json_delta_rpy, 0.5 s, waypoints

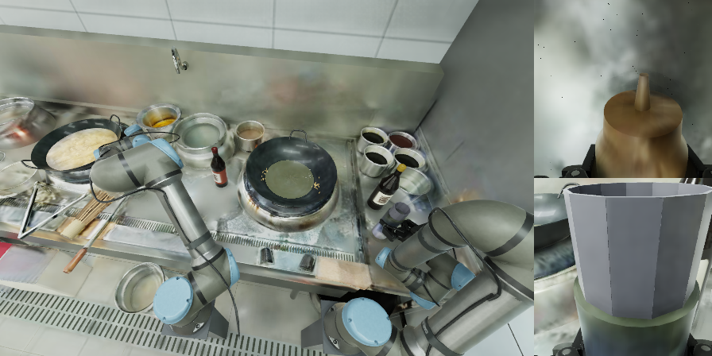R 398 -487 181, 86 37 -34, 39 -92 0, 67. L 635 599 46, -11 -36 -93, 96 -29 0, 66. Camera -109 11 1011, 63 4 -77, 9 -100 2

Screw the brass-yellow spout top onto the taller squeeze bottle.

{"right": {"position": {"x": 20.0, "y": 116.8, "z": 65.9}, "rotation": {"roll": 0.3, "pitch": 0.1, "yaw": 6.0}, "grip": 0.30}, "left": {"position": {"x": -72.3, "y": -125.7, "z": 85.2}, "rotation": {"roll": 20.9, "pitch": -6.4, "yaw": -10.0}, "grip": 0.31}}
